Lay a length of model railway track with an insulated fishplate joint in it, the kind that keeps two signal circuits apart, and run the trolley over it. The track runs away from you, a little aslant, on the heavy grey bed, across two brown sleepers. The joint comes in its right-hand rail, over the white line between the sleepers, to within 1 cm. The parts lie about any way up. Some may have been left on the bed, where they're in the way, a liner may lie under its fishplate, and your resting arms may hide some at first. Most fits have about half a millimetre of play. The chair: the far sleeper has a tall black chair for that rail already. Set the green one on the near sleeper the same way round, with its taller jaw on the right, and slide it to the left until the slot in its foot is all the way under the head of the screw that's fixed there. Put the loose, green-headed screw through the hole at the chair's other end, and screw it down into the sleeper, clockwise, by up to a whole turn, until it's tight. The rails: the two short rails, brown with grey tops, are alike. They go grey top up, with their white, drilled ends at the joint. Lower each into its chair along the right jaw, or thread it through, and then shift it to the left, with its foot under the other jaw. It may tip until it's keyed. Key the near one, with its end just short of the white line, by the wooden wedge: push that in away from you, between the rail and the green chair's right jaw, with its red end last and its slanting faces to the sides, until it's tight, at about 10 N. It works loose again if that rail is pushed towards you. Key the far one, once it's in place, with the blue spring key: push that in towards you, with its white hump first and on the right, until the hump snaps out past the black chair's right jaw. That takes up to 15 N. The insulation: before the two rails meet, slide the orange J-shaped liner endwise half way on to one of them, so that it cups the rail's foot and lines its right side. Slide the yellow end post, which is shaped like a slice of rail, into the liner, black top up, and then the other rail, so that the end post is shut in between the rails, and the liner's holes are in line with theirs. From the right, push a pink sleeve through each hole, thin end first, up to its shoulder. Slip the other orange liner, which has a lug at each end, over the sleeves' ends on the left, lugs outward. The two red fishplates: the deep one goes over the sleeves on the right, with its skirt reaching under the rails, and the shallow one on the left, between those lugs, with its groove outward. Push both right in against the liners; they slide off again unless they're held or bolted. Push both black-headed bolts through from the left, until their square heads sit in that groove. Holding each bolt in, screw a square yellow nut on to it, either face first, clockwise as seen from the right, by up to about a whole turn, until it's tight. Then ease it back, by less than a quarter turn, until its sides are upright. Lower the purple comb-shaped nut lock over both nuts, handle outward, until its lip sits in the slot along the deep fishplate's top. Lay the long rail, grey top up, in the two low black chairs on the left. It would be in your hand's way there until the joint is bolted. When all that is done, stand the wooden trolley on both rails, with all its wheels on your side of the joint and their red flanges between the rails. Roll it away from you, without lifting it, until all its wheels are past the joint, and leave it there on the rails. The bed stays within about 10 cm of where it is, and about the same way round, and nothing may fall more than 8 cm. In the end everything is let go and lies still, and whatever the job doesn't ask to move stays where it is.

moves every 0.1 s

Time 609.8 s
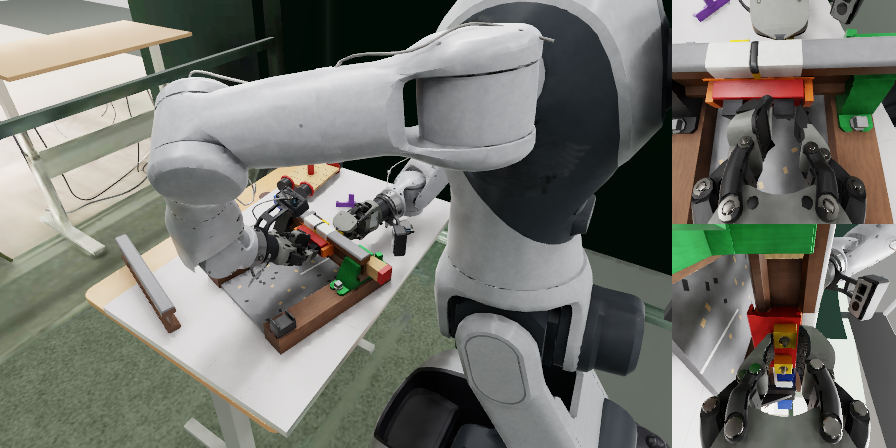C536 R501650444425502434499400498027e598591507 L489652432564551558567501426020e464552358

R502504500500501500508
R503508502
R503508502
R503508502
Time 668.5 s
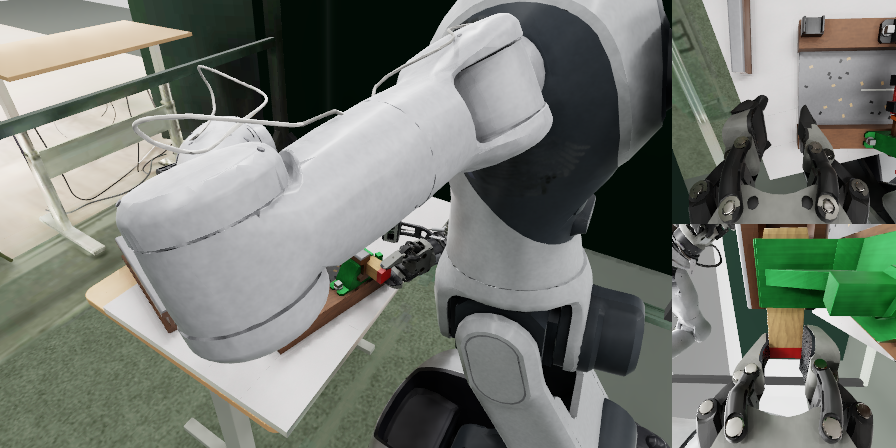C536 R524650413414499450498600501032e625603485 L447623401466586537574500567029e484543303

R499500501500501500510
R499500501500501500508
hold
hold
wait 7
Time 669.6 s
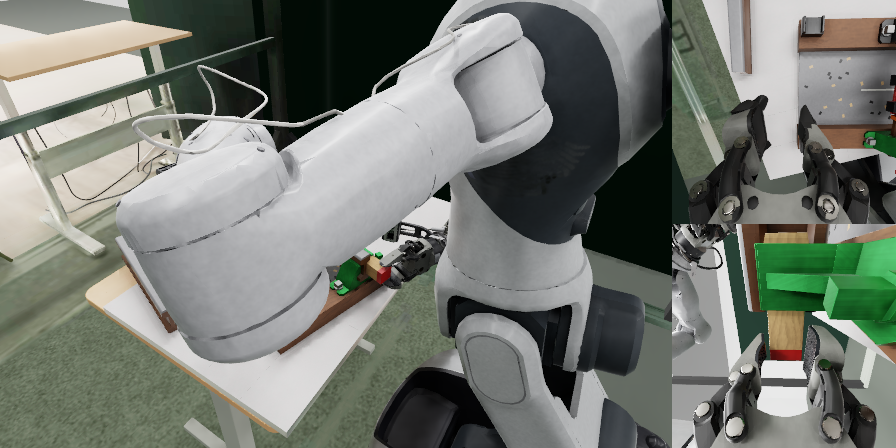C536 R523650413413499451498600501040e625603485 L447623401466586537574500567029e484544304

R504500502 L488508505500500500518
R508500505 L477516509500500500518
R510500506 L475518510500500500511
R514498510501500500500 L475519510
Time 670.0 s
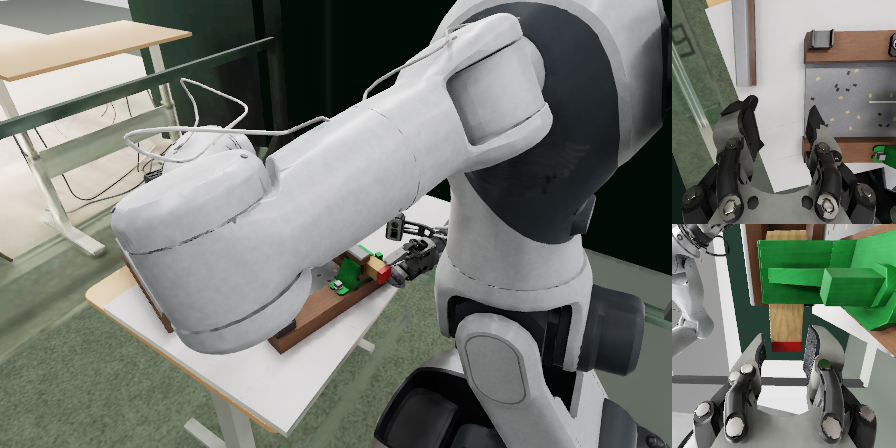C536 R526650415413498451498600501040e627601486 L438628405466586538574500567046e480547308

R518495514502500499500 L473521510500501500500
R518496514 L475519509
R510486516506499497500 L476519509
R503475519511499495500 L475519510
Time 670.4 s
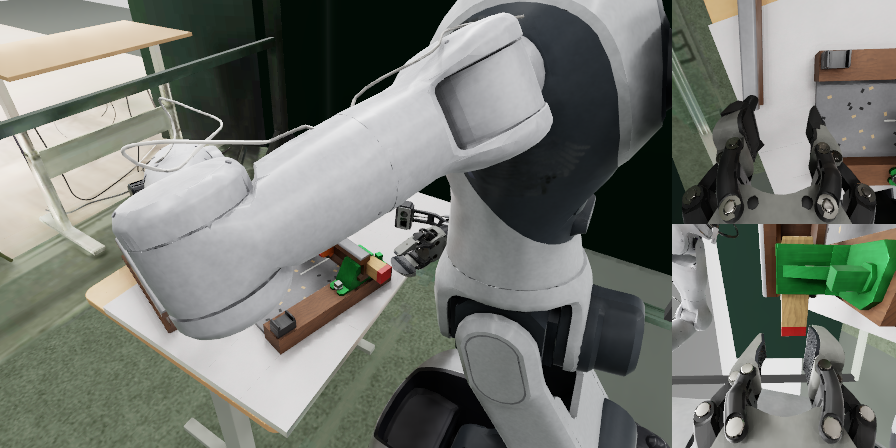C536 R531646420413506450502600508040e632595493 L428636409467586538575500566046e476553316

R500467521511499496500 L474519510500501500500
R500467521511498496500 L474519510
R499467522511498496500 L473519510
R498467521511498496500 L474518511500501500500
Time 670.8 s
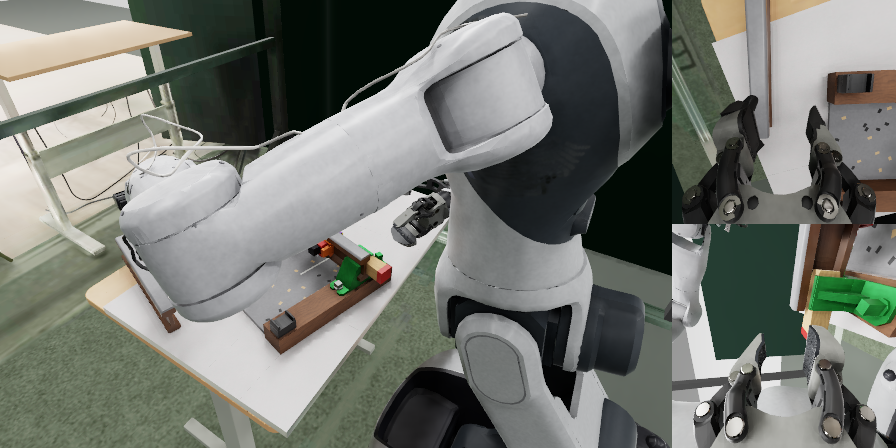C536 R531634428415521451509597524040e636582503 L417643413467586539576499565046e473558324

R499470523511498496500 L473518511
R498471525512498496500 L471519511
R498476524511499496500 L474518510
R498478527511499496500 L474517510499500500500
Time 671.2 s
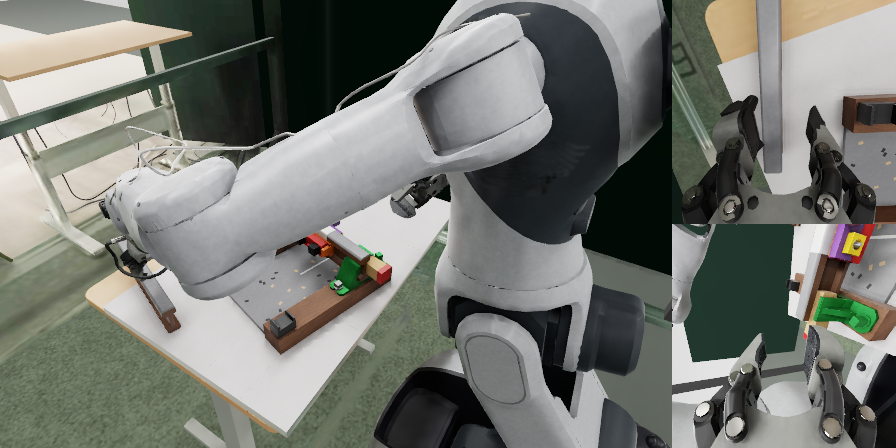C536 R530624437418534454516591539040e638569511 L407651418468586539577499564046e470563335

R498483532512498495500 L473518510
R497484533512498496500 L473517510500501500500
R497489535511499497500 L485510505
R497493537511499497500 L494502500
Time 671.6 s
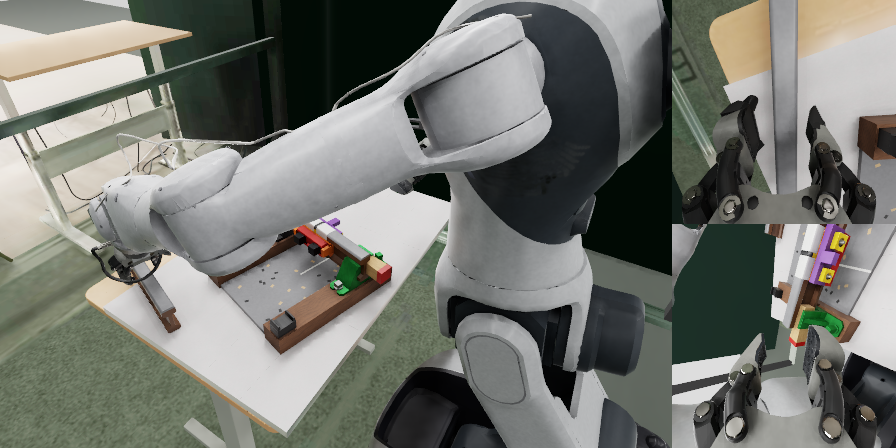C536 R529619450422547458521582553040e638556515 L399656421469586540577499563046e469566346

R497497539511499496500
R496497539511499496500
R496499540511499496500
R496499540511499496500
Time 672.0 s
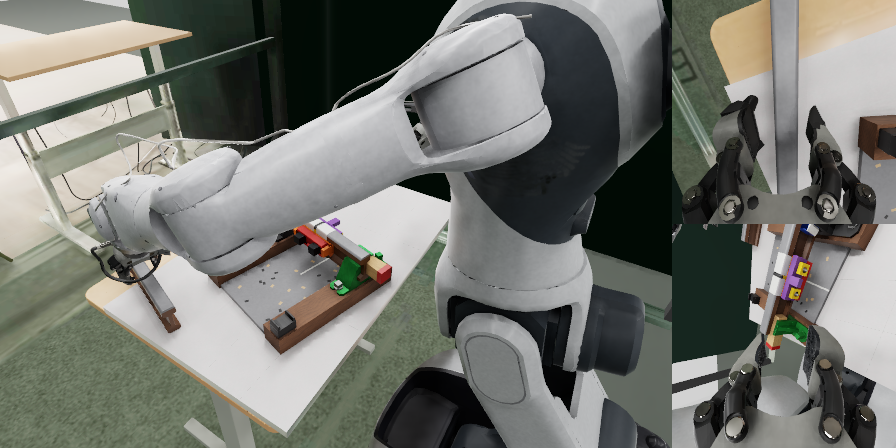C536 R529619465426557464525572564040e639547516 L399656421469586540577499563046e469566346

R496499540511499496500
R496498540511499496500
R496498540510500496500
R496498539510500496500
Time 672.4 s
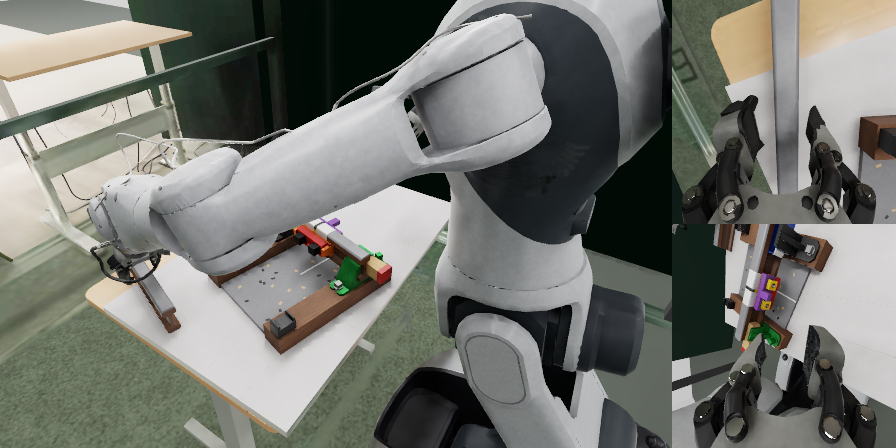C536 R528619480431567472529560574040e639543516 L399656421469586540577499563046e469566346

R496498539511499496500
R496498539511499497500
R496499540512499496500
R497500540513499494500
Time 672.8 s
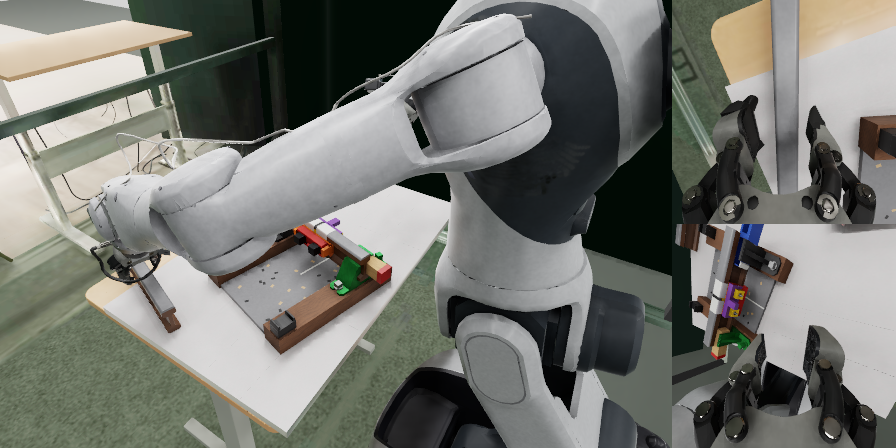C536 R527620496437576483531545584040e639543517 L399656421469586540577499563046e469566346

R495498527509500497500
R495498522510499497500
R497501525515498494500
R495498516509499497500
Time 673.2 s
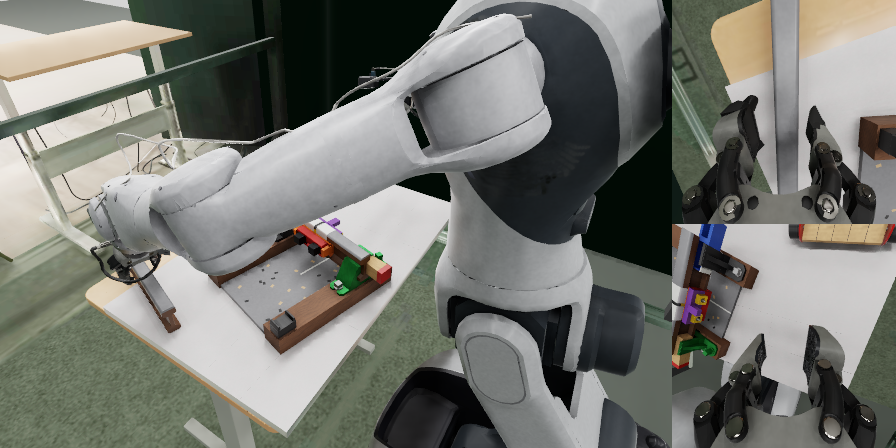C536 R526621506443582496532527591040e637548517 L399656421469586540577499563046e469566346

R495498511507499497500
R498501517510499495500
R496499516509499497500
R497498508505499499500
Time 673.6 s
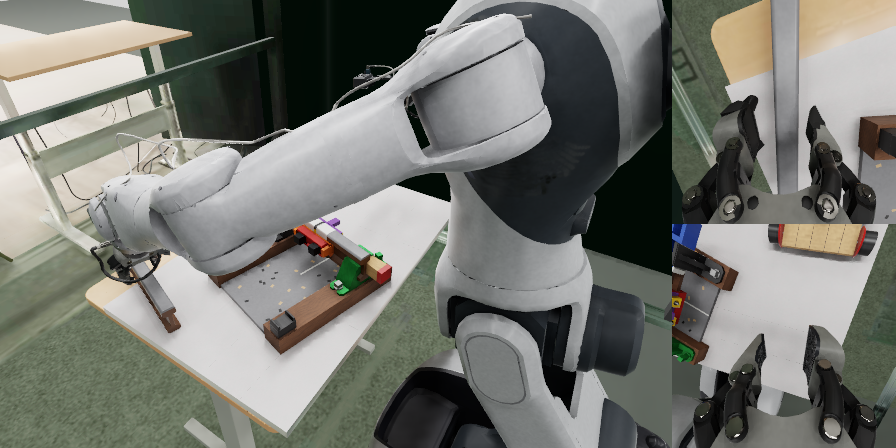C536 R526621512448585505532514594040e635552518 L399656421469586540577499563046e469566346

R498499506504499499500
R499501509505500498500
R499501508504500498500
R499500506504499498500
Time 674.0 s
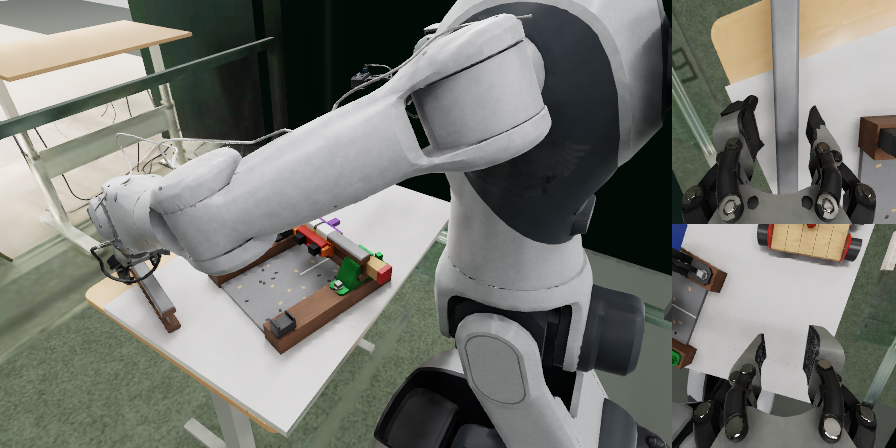C536 R526622515450586511532507595040e634554518 L399656421469586540577499563046e469566346

R499500506504499498500
R498501506504500498500
R499501507504500498500
R499500503
